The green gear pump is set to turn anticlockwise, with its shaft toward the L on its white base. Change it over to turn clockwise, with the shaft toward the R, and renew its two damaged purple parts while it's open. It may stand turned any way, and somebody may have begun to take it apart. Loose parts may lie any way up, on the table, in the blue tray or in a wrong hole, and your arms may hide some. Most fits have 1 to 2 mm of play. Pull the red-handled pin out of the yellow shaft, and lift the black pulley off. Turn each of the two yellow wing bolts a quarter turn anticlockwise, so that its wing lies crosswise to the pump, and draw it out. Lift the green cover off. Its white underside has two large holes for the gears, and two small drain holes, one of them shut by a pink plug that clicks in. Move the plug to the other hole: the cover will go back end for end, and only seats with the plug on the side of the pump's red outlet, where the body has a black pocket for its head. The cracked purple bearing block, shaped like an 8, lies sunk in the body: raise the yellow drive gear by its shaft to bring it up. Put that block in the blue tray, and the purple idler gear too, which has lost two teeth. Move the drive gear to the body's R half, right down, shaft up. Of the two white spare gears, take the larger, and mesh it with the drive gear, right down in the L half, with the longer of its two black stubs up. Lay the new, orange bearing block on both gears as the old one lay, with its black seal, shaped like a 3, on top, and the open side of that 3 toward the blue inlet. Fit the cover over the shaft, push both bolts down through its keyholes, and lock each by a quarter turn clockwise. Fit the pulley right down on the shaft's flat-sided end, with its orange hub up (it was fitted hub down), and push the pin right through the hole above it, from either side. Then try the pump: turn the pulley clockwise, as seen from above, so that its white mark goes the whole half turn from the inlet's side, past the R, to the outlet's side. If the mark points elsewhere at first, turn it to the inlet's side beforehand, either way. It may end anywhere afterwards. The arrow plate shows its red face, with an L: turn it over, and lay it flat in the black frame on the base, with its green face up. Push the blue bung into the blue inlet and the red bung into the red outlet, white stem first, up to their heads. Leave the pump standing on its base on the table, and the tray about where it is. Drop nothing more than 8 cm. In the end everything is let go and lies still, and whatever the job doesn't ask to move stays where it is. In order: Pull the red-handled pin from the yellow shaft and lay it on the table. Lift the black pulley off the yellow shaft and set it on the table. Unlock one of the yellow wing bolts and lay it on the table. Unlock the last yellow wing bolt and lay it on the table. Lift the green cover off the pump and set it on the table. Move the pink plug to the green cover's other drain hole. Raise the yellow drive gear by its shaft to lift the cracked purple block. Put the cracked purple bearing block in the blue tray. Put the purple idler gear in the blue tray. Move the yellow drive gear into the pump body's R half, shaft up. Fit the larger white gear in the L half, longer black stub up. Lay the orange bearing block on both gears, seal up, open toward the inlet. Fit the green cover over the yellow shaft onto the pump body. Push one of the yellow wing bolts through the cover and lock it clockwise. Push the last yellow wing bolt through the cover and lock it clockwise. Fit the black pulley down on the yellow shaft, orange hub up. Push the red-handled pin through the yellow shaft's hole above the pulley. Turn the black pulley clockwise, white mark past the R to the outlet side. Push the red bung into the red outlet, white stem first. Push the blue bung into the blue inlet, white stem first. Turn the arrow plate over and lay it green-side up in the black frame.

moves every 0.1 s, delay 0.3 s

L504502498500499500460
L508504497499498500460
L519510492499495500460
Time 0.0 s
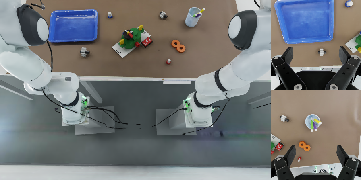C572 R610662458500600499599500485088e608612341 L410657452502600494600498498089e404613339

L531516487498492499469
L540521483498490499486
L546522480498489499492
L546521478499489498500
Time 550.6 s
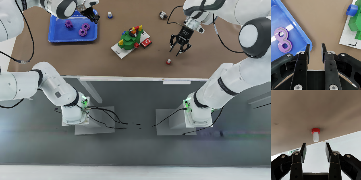C572 R565735387459571443578496438046e614611334 L444704424513597521584501446025e373617311

R498505494502500503500
R498505494502500503500
R498505494502500503500
R498505494502500503500
R498505494502500503500
R498505495502500503500
R498503497
hold
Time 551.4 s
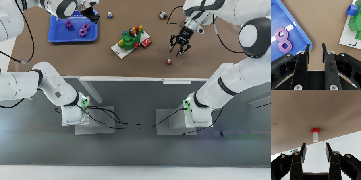C572 R565735386458571443579497438046e614611334 L444704424513597521584501446025e373617311

R499498500
R499498501
R499498501
R499498500
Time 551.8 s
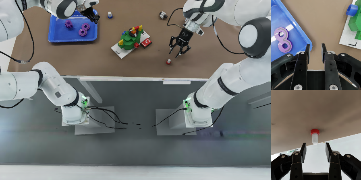C572 R565737385458571443579498439046e614611334 L444704424513597521584501446025e373617311

R499498500
R499498500
R499498500
R499498500
R499498500
R496501497
R494505494
R491509490
R491512488
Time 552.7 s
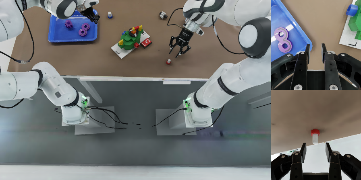C572 R565737385457571444579498438046e614611334 L444704424513597521584501446025e373617311

R491512488
R493510491
R494508493
R494508494
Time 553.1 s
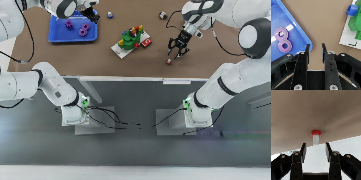C572 R562740383456571445578499438046e613611334 L444704424513597521584501446025e373617311

R494508494
R494507495
R495508495
R494508496
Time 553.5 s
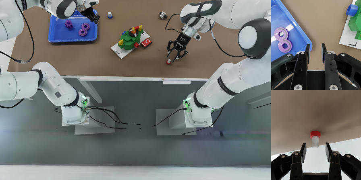C572 R561741381456571445578500437046e613611334 L444704424513597521584501446025e373617311

R496507497
R497506498
R498505499
R498504500
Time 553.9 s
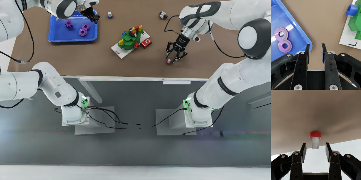C572 R560743379455571445578500437046e613611334 L444704424513597521584501446025e373617311

R498504500
R498504501
R499504501
R501503502
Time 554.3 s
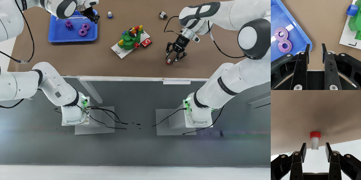C572 R559743379456571445578500438046e612611334 L444704424513597521584501446025e373617311

R502502503
R502501503
R502501503
R502501503
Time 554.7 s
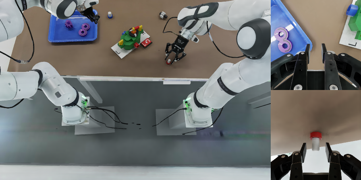C572 R559744378457571444579500438046e612611334 L444704424513597521584501446025e373617311

R502501503
R502501503
R502501503
R502500503
R501500503
R500499503
R499499503
R499499503
R499499503
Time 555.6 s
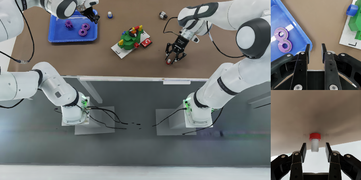C572 R559744378457571444578499438046e611611335 L444704424513597521584501446025e373617311

R500499503
R500499503
R500499502
R500499502
R500499502
R500499502
R500499502
R500499501
R499499501
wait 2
R500499500499499500460
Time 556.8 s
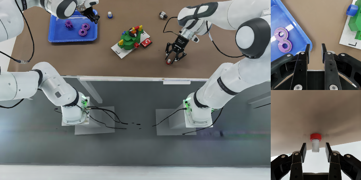C572 R559744379457571445578499438046e611611335 L444704424513597521584501446025e373617311

R500499500499500500460
R500498500499500500460
R500498499499500500471
R500498499499500501484
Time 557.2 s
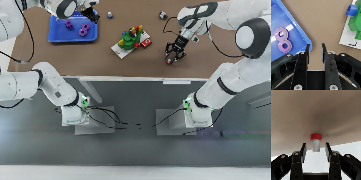C572 R559744379457571445579499438037e611611335 L444704424513597521584501446025e373617311

R500498499499500501484
R500498499499499501484
R500498498
R500498498
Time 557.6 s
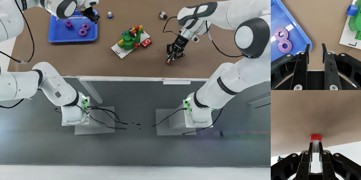C572 R559744379457571445578500438016e610611335 L444704424513597521584501446025e373617311

R500498498
R500498498
R500498498
R500498498
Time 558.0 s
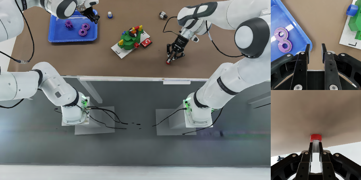C572 R559744380457571445579500438016e610611335 L444704424513597521584501446025e373617311

R500498499
hold
hold
hold
hold
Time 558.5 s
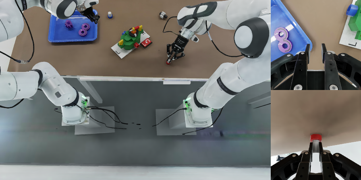C572 R559744379457571444579500439016e610611336 L444704424513597521584501446025e373617311

hold
R500494500 L501499499501501500525
R500489500 L502499498502503501525
R494480503497503497490 L505499496505507504524
R489473506494507495490 L509498494507511506510
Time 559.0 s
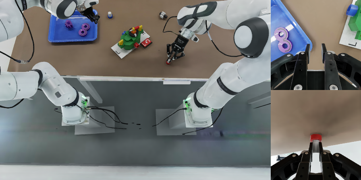C572 R559744379457570444579499439016e610611336 L444704424513597521584501446027e373618311

R481470510490512491490 L515499491510515508500
R474470513487515489490 L519499488513518509500
R467473515485517488490 L521500487514521510500
R465477516484517486490 L521500486515522511500
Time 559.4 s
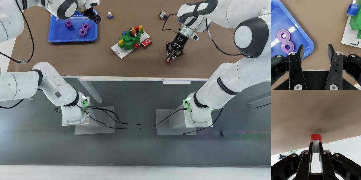C572 R557739381456568442576494435016e610611336 L445703424509596525580508440050e373618310

R466482518483517485490 L520500486515523511500
R467485519482517484490 L520500486515523511500
R467486519482517484490 L519500486514523512500
R467486519481517484490 L518500486514523512500
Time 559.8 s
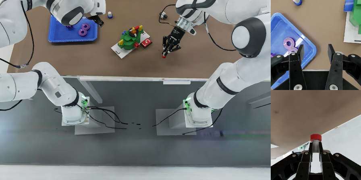C572 R548730385452564440564479426016e607611337 L450702421504593535567524430050e373618308

R467486519481517484490 L518500486514523513500
R467485520481518484490 L518500486514523513500
R467484520482518484490 L518501486513523514500
R467483519482518485490 L517501486513523514500
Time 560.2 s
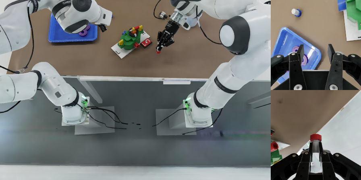C572 R537724391448558437545455423016e598613342 L457701418501587550545544422050e372619304

R467483518482518485490 L517501486512523515500
R467482518481518485490 L517501486512523515500
R467483518481518485490 L517501486512522515500
R467483519481517484490 L517501486512522516500
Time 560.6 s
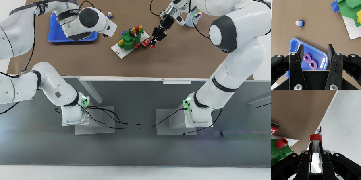C572 R527718397444553436525437426016e592615346 L462700414501579561521559422050e372619302

R467483519481517484490 L517501486512522516500
R467483519481517484490 L517501486511523517500e498503494
R467483519481518485490 L517502485511522517500e498502495
R467483518480518485490 L517502484510522517500
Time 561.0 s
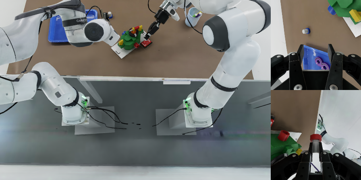C572 R517712403439548438504423436016e587617348 L467699411502571570496570429050e373620301

R467482518480518485490 L520502482510523517500
R468482518481518485490 L521502481510523518500
R471484516483516486490 L521503481509523518500
R474486515484514488490 L520503480509522519500
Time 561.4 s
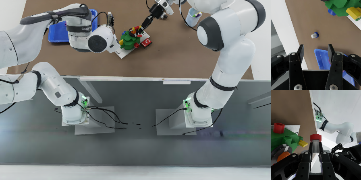C572 R507706409433545440484413453016e584619350 L472698410505563578471575441050e374620300

R480491511488511490490 L520504480509522519500
R486495509491509492490 L521504480509522520500
R491498506494506494490 L521505480509522520500
R494500504496505495490 L521505481508522520500
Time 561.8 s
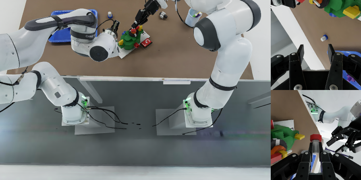C572 R500702412430543443471410468016e582620351 L476697407510556582450574455050e374620300

R496500503497504496490 L521506481508521521500
R497501502497504497490 L521507481508521521500
R497501502498503497490 L522508480508521521500
R497501502498503497490 L522509480507521522500
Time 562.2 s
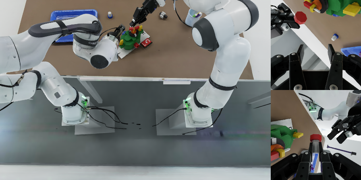C572 R498701414430543443467410473016e581621351 L482695403517548586428565477050e374620299

R497501502498503497490 L522510481507520522500
R497501502498503497490 L522511481506520522500
R497501502498503497490 L518512484504515517500
R497501503498503497490 L517515490502513514500
